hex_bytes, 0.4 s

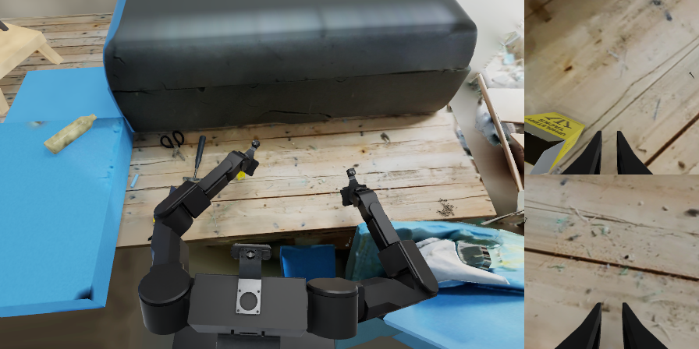R 337 1132 668, -17 76 62, 97 0 26, 17. L -44 1136 799, 31 84 44, 81 1 -59, 12. Camera 1265, 0 83 55, 100 0 0

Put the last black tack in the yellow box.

800800800800800800D1F8B39E392682F91E7DFCE8
